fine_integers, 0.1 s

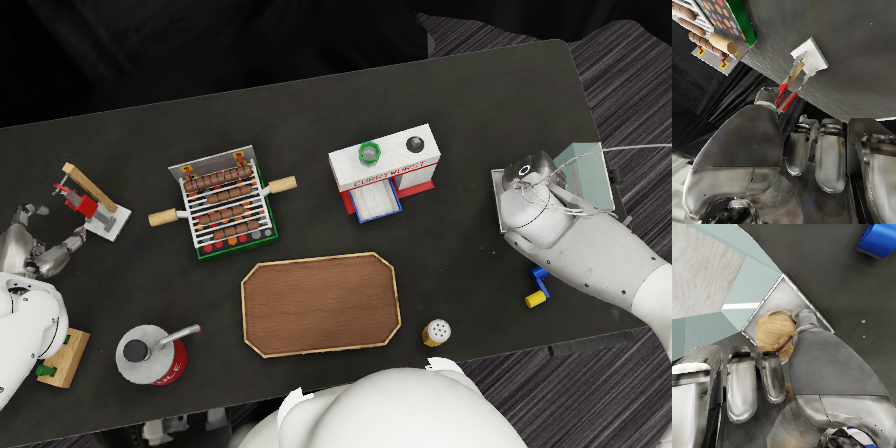R 521 -351 25, -1 -50 -87, -100 2 0, 67, tips -50 -64 203, -49 -146 202, -17 -80 100, 3 -81 93, 21 -87 83. L 511 467 125, 54 -35 -77, 55 84 0, 58, tips -41 70 201, -41 141 201, -12 80 100, 8 81 93, 26 87 83. Camera 179 44 1070, 30 -3 -95, -9 -100 0
52120,-35056,2541,19079,-19419,5056,6706,-5018,-6364,20280,-4886,-14573,20200,-1717,-8005,9989,305,-8127,9345,2135,-8686,8285,51106,46662,12500,7033,23575,-2524,5809,-4125,7026,20051,-4120,14094,20107,-1242,7955,10029,754,8117,9339,2555,8704,8253

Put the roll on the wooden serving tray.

52111,-35031,3182,19091,-19424,5052,2397,-5018,-6363,20280,-4886,-14572,20200,-1717,-8006,9988,302,-8132,9340,2134,-8687,8284,51110,46664,12508,7056,23561,-2524,5685,-4132,7009,20054,-4133,14126,20107,-1245,7960,10024,754,8117,9339,2553,8706,8251
